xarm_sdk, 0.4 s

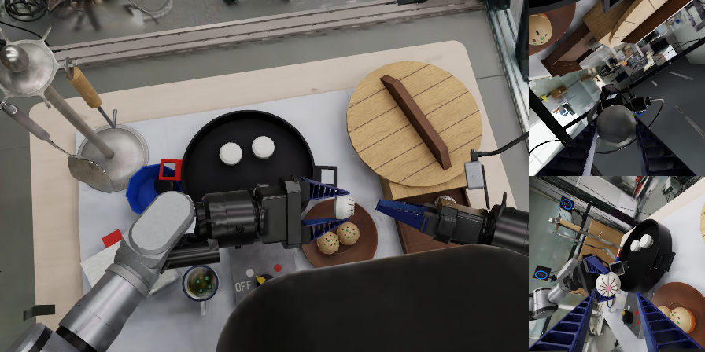R 269 -196 204, 51 84 -17, 29 -36 -88, 55. L 280 -130 195, 2 -98 -20, 83 -10 55, 45. Camera 140 26 967, 26 -4 -96, -16 -99 0
right.set_servo_cartesian([268.8, -195.5, 203.9, -101.2, -25.6, -26.4])
right.set_gripper_position(454)
left.set_servo_cartesian([279.6, -129.8, 195.2, 110.2, 54.0, 17.6])
left.set_gripper_position(367)

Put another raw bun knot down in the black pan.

right.set_servo_cartesian([267.1, -235.8, 184.7, -118.8, -29.6, -14.5])
right.set_gripper_position(463)
left.set_servo_cartesian([294.4, -115.8, 186.2, 113.9, 39.8, 12.2])
left.set_gripper_position(0)
